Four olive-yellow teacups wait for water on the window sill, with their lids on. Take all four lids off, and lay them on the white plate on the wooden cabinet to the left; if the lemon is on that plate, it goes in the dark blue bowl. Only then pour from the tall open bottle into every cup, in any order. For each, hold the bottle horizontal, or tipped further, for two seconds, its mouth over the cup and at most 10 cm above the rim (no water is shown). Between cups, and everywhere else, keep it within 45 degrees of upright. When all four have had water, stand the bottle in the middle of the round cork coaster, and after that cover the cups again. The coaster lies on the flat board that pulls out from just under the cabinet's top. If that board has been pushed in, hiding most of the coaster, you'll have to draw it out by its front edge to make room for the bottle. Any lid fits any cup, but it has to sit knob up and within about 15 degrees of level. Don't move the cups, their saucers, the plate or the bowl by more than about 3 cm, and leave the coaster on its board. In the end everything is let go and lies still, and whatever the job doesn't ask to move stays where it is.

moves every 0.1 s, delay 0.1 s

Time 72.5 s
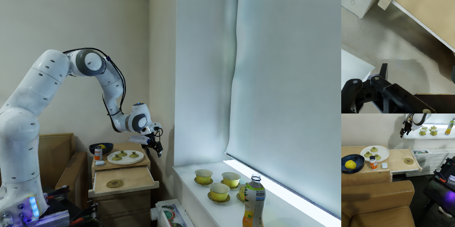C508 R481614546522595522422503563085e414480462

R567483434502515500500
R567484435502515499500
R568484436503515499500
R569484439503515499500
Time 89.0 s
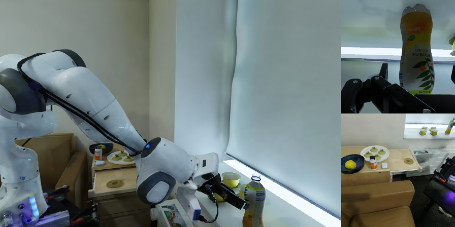C508 R560597400579558522473500596085e429501375

R498499500
R498499500
R498499500
R498499500
R498499500
R498499500
R502500502
R506502504
R515506508
R525511512
R534518513
R540525513
R540528509
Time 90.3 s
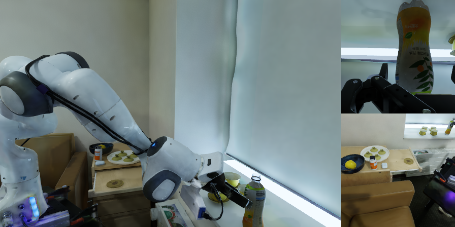C508 R565598403578558522473499596085e431503377

R538529506
R532525503
R526520501
R518514499
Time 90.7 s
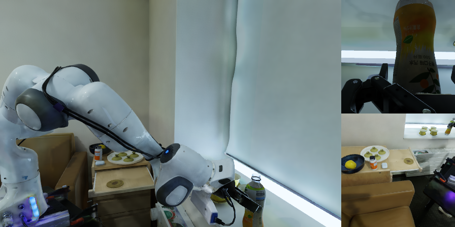C508 R573604406578558523473499596085e436511379

R513510498
R509507498
R507506499
R506506499
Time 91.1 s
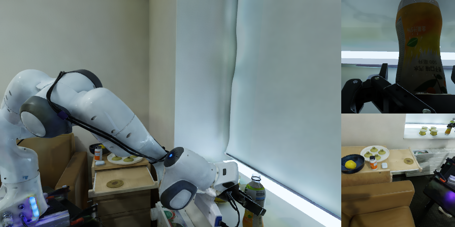C508 R575606406578558523473499596085e438514379

R505506500
R505506500
R503505500
R502503500
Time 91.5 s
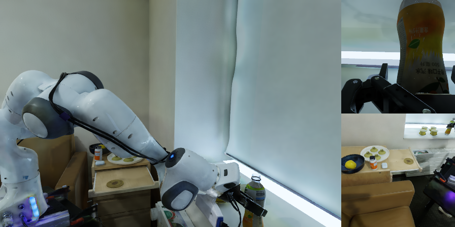C508 R576607406578558522473500596085e439515380

hold
hold
R499498499
R499498500
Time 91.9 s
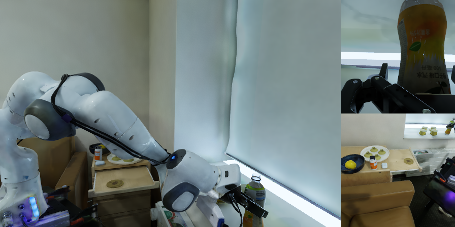C508 R577608406579558522473500596085e439516380

R499498500
R499499500
R499499500
R499499500
R499499500
R499499500
R499499500500500500460
R499499500500500500460
R499499500500500500460
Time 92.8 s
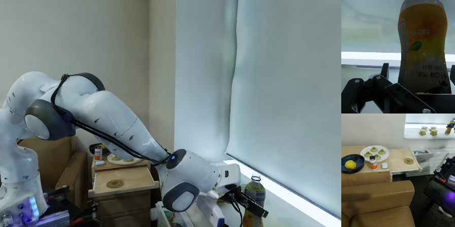C508 R577608406579558522473500596078e439516380

R499499500500500500460
R499499500500500500460
R499499500500500500460
R499499500500500500460
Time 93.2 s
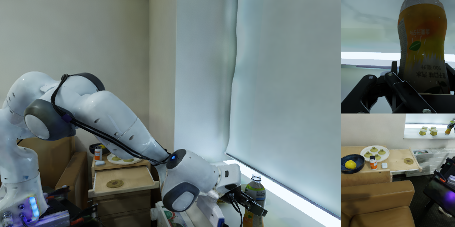C508 R577608406579558522473500596060e439516381

R499499500500500500460
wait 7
R499493500
R499487500
R499470501
R499455502
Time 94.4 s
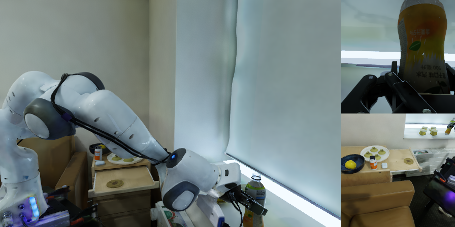C508 R577606406579558522473501596060e439515381

R501440510499498501490
R503431518497497502490
R506440530492494503490
R510452539487492504490
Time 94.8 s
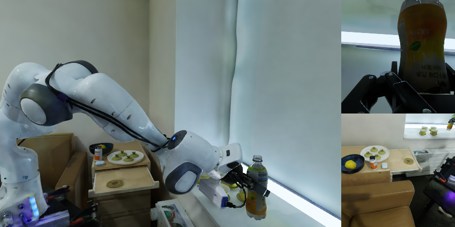C508 R579590408580556522470505595060e436506383

R515478547480489505490
R520498551474488505490
R525522549471487504490
R529538546470487503490
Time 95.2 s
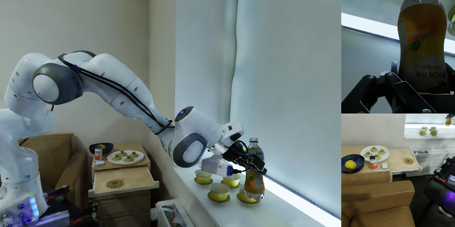C508 R582582421575563519460521589060e437498394

R528552535472489503490
R527561525475491502490
R524560509474494500490
R522556497473496499490
